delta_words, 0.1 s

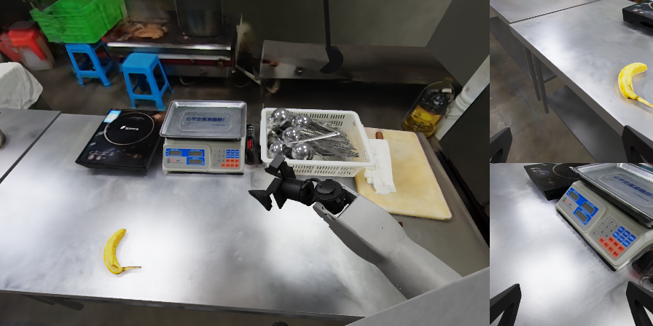R 50 583 421, -75 40 52, 55 -4 83, 89. L -362 619 -3, -68 37 64, 68 0 73, 89. Base. Head -47 50. Camera 793, 0 76 65, 100 -1 0

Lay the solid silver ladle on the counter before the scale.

R right 19 up 4 away 16 ccw 4 tipright 2 L right 0
